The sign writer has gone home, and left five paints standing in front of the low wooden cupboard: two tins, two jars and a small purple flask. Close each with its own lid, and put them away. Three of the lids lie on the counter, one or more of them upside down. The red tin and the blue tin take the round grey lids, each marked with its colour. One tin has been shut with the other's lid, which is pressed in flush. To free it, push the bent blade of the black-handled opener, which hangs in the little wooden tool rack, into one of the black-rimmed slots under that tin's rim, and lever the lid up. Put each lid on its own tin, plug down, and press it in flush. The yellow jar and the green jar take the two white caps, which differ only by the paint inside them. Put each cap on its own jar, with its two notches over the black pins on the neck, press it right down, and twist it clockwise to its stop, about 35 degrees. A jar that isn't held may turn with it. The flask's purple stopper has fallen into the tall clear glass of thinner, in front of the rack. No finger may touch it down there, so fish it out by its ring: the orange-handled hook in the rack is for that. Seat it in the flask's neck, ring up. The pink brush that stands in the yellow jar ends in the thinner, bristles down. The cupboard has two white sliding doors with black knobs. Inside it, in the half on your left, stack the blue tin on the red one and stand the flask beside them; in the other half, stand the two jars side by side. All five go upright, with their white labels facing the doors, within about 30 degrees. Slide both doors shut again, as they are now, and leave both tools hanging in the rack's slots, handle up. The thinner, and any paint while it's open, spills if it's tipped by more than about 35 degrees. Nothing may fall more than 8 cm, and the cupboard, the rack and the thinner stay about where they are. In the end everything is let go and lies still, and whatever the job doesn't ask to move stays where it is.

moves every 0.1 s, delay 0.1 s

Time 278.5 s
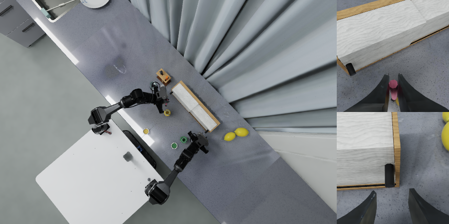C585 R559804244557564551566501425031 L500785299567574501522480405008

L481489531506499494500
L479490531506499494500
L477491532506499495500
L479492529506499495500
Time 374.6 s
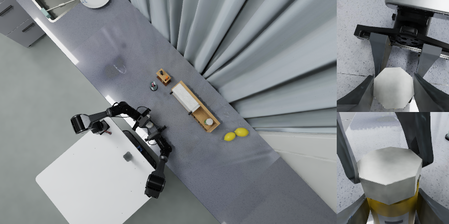C585 R467820263445524580582500557044 L469810260555571457438501422043

R496500496500490501490 L495505497499510502490
R496499497500494501490 L495505498499507502490
R495499497501496500490 L494505498501506501490
R495499497501496500490 L493505498501506501490
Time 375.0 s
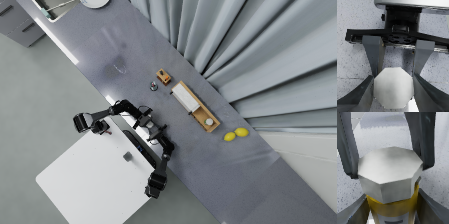C585 R468820263439524575578500563044 L470810261552571453434499425043

R494499497501496500490 L493505498501505501490
R494499497501496500490 L493505498501505500490
R495499497501497500490 L493505497501506500490
R495499497501497500490 L493505497501506500490
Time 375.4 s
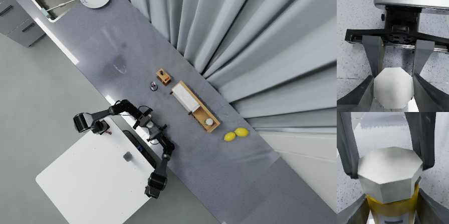C585 R468820263439525575578500563044 L470810261552571453434499425043

R495499497501497501490 L494504497501505501490
R495499498 L494504497501505501490
R496499498 L494504497501504501490
R496499498 L494504497501504501490
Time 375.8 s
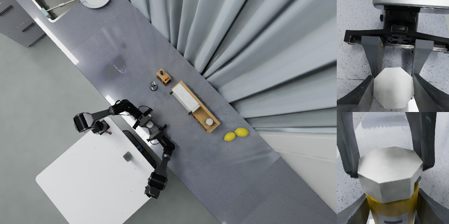C585 R468820263438524575577500564044 L470810261552571452433499426043

R496499498 L494504497501504501490
R496499498 L494504497501504501490
R497499498 L494504497501504501490
R497499499 L494504497501504501490
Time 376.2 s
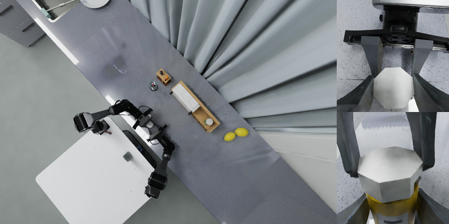C585 R467820263438524574577500564044 L470810261552571452433499426043

R497499499 L494504497501504501490
R497499499 L495504498501503501490
R497499499 L495504498501503501490
R498499499 L495504498501503501490
R498499499 L495504498501503501490
R498499499 L495504498501503501490
R498499499 L495504498501503501490
R498500499 L495504499501503501490
L495504499501503501490
L495504498501503501490
L495504498501503501490
L495504498
L496504499
L496504499501502501514
L496504499501502501514
L496504499501502501511
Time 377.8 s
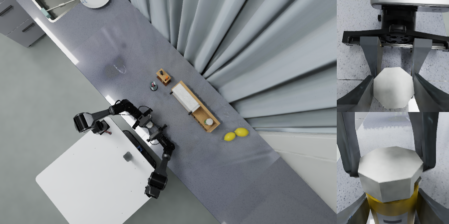C585 R466820262435523573575500567044 L468811260549572451429499429049

R509499505500504500490 L503494501499496499500
R514500508499507499490 L508488502498494497500
R514500508499507500490 L508488502498494497500
R514500508499507499490 L507489502498494497500
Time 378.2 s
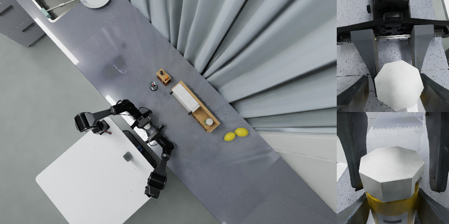C585 R463820260432523570571500570044 L466814259543574449426497433055

R513500507499506499490 L507490502499495497500
R511501506499505499490 L500481507500495497500
R509501505499504499490 L493472512501495497500
R519496506500512499490 L489467516502495497500
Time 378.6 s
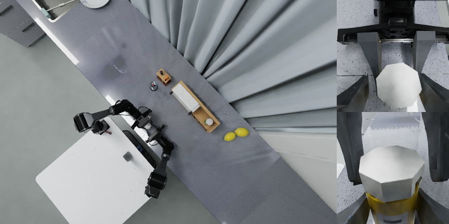C585 R464820261434523571573500568044 L467811260548573451430498429055

R530490507500519498490 L487468518502496497500
R539487506500525499490 L490481511
R547482505501528500490 L492495502499502501500
R549479504502528500490 L495503498499503502500
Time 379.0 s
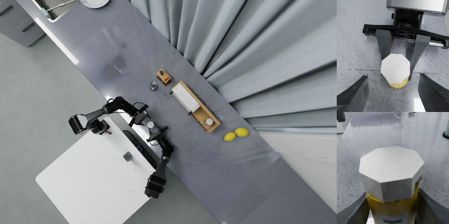C585 R471820262449527581585500553044 L466801266556571457436504424055

R549476503503527501490 L495504498499504502500
R548474503505525501490 L495504497499503502500
R548472503506524501490 L496504497499503502500
R547468504508523500490 L496504497499503502500
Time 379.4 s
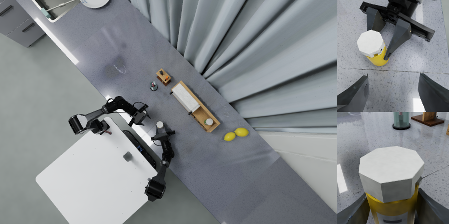C585 R487820262476532592597501525044 L465801266556571456436503424055

R546465505509522500490 L497504497500503502500
R534467506509516499490 L498503498
R535471506509515499490 L499503499
R539473507509516499490 L500502500
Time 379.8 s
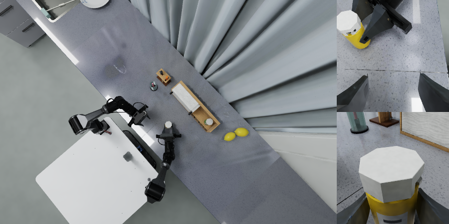C585 R501818262500533594600501500044 L464801265554571455434502425055

R533472507509513498490
R536472508509514498490
R540473509509516497490
R533473509509513497490
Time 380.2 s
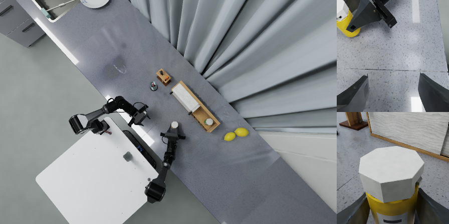C585 R512818262517534593598501482044 L464801265553571455434502425055

R537472508509515497490
R541472509509516496490
R535471509509513495490
R535471508509513495490
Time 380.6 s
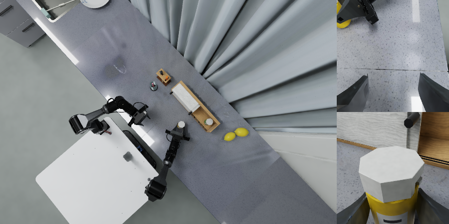C585 R523819262534535587593501464044 L464801266553571455434502425055

R534471508509513494490
R533470508509512493490
R526471507509509494490
R522471507509507493490
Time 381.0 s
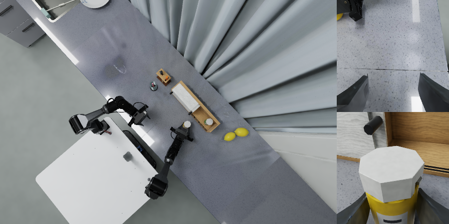C585 R533820263547535581586502450044 L464801266553571455434502425055

R520470507509506493490
R520470506509506492490
R518470506509506492490
R517470506508505492490
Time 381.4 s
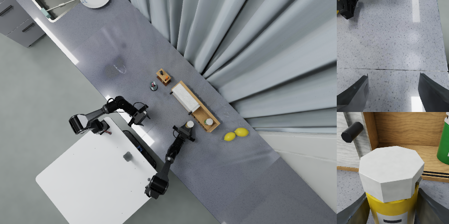C585 R537820263553534578582502443044 L464801266553571455434502425055

R516470506508504492490
R515470506508504492490
R515470506508504491490
R513470505508503491490
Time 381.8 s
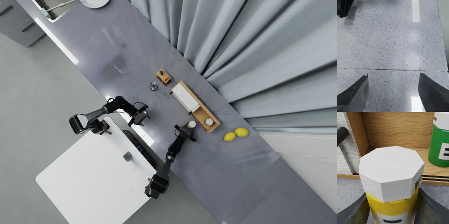C585 R541820263557534575579503438044 L464801266553571455434502425055

R509470505507501491490
R507470505507500492490
R506470506507499492490
R506470506507499492490
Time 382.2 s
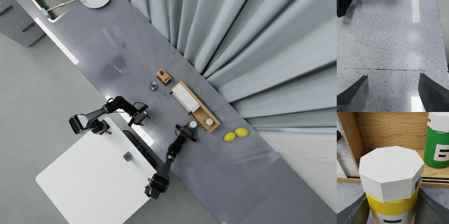C585 R542820263559533573577502436044 L464801266553571455434502425055

R506470506507499492490
R505472506507499492490
R503476504506499494490
R501483502504500496490
R500490501
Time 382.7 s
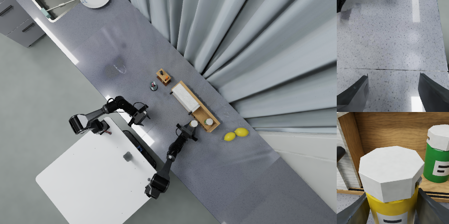C585 R544816264560527575578501437044 L464801266553571455434502425055

R500492500
R500494500
R500497500
hold
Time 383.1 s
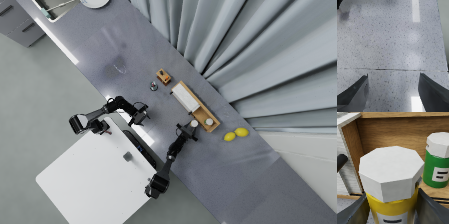C585 R544813264561525575578501437044 L464801266553571455434502425055

hold
hold
hold
hold
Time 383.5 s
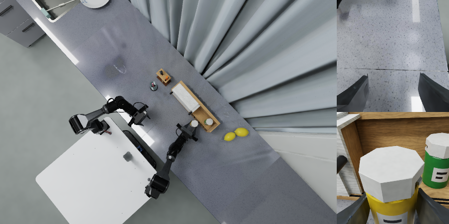C585 R544813264561525575578501437044 L464801266553571455434502425055

hold
R507501511499499499490
R515502521499498498490
R522505526
R523512523497499500490
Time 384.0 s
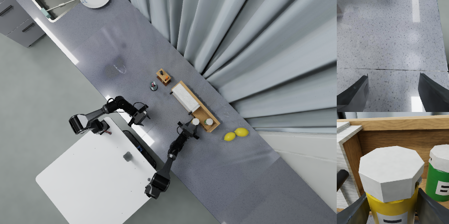C585 R547811269561522576578501437044 L464801266553571455434502425055

R518515517496500501490
R515514514497500502490
R513511511
R512509509
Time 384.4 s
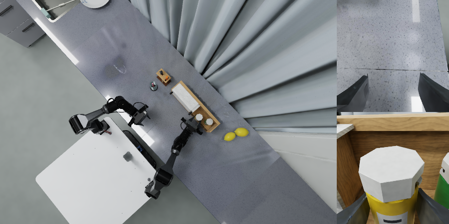C585 R552814276561523576578500438044 L464801266553571455434502425055

R511508507
R509507504
R507508503
R506509503
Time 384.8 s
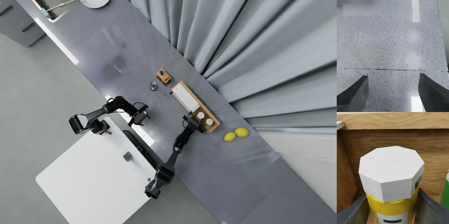C585 R555815278561523576578500438044 L464801266553571455434502425055

R506509504
R505509504
R504507502
R503504500
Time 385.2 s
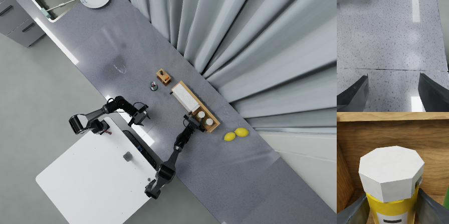C585 R557818280561524576578500437044 L464801266553571455434502425055

R502502499
R502501498
R502501498
R502501498
R502501499
hold
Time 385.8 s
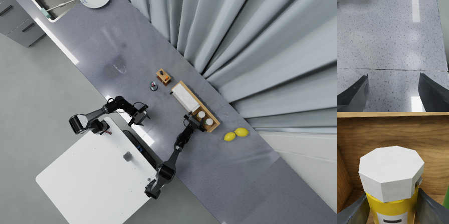C585 R557818280561524576578500438044 L464801266553571455434502425055

hold
hold
hold
R500501499500501501514
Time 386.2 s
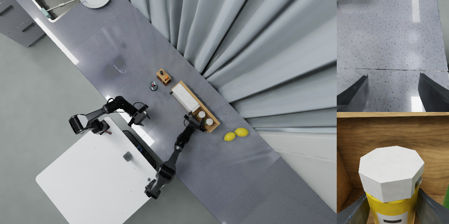C585 R557818280560524576578500438044 L464801266553571455434502425055

R500501499500501501509
R500501500500501501506
hold
hold
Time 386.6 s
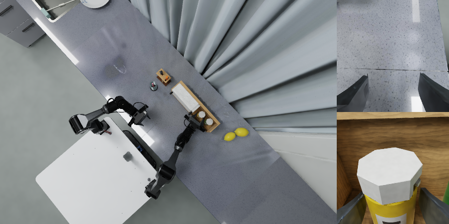C585 R558818280561524576578501437052 L464801266553571455434502425055

R498502500
R498502500
R498502500
R488496492
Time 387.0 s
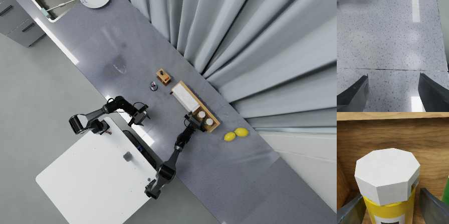C585 R558818280561524575577501437052 L464801266553571455434502425055

R478490483500499502500
R471489475
R468491471
R468495470
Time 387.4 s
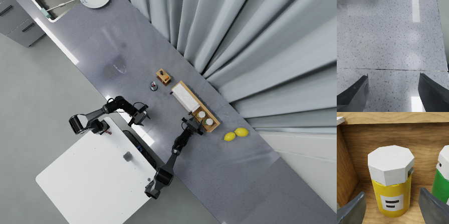C585 R552814273561526575578501437052 L464801266553571455434502425055

R479500479
R475503491499496504500
R467506500497491508500
R462509502495488510500
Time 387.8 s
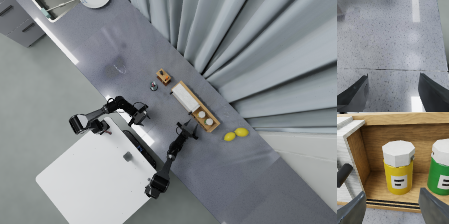C585 R543811267559526577579503438052 L464801266553571455434502425055

R456511506493486511494
R454511508492485512494
R465511507493489510500
R465513505490490511500
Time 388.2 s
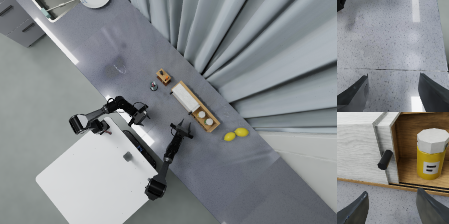C585 R530810268544535583586510450047 L464801266553571455434502425055

R462514505486491513500
R467515506481495513492
R474516507478499512492
R492511508478507507492
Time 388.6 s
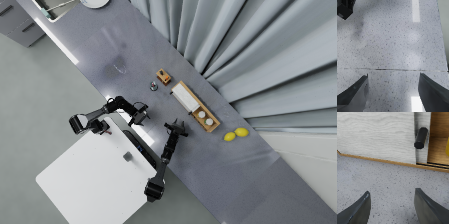C585 R519811270531551580589515456041 L464801266553571455434502425055

R509506508480514504495
R524502508483520499495
R532501507486522497500
R536497505490524496500
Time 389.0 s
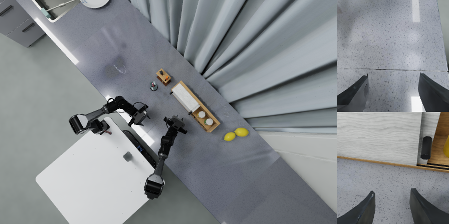C585 R520806275539563567582509443033 L464801266553571455434502425055

R538494503493524494500
R527500499494517495500
R516508496494510497500
R508514495494505498500
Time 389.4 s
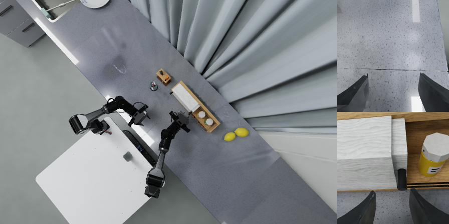C585 R530800277555563556568506427032 L464801266553571455434502425055

R506515495494503498500
R505514495494503498500
R505514496493502498500
R504513496494502499500
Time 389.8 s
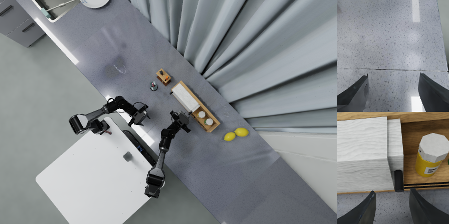C585 R531801277556563554567504426032 L464801266553571455434502425055

R503507497497501499500
R501502498
R500500499
hold
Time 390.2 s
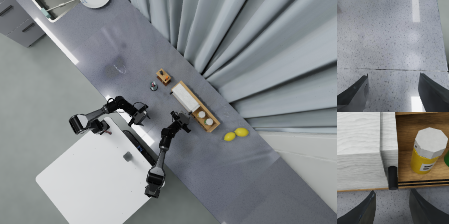C585 R532804276557564551566500425032 L464801266553571455434502425055

hold
hold
hold
hold
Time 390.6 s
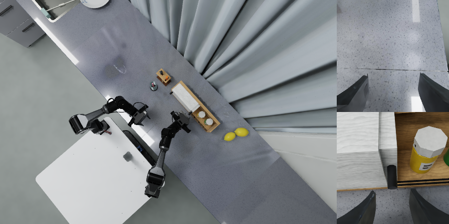C585 R532804276557565550566500425032 L464801266553571455434502425055

hold
R500498500
R508503505
R515509510501499498500
R517515515501498499500
R519520515500499501500
R513515509499500501500
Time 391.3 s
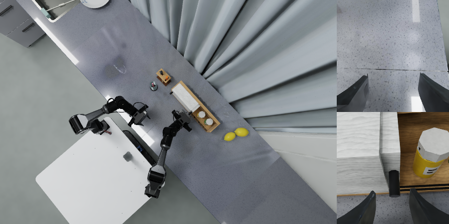C585 R534808279557564551567501425032 L464801266553571455434502425055

R507507504500501500500
R503501502
R502498502
R502499502501501500468
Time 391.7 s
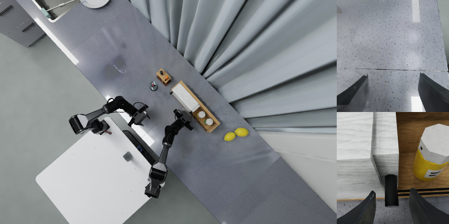C585 R536811280557565550566500425032 L464801266553571455434502425055

R501499501500501500468
R501499501500500500483
R501499501500500500489
R501499500500500500489
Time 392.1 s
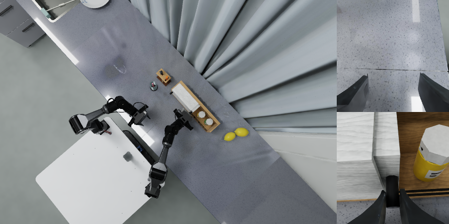C585 R536811280557565550566500425012 L464801266553571455434502425055

R501499500500500500489
R511499489
R521498477501500500490
R528498470
R532498466
R532498465
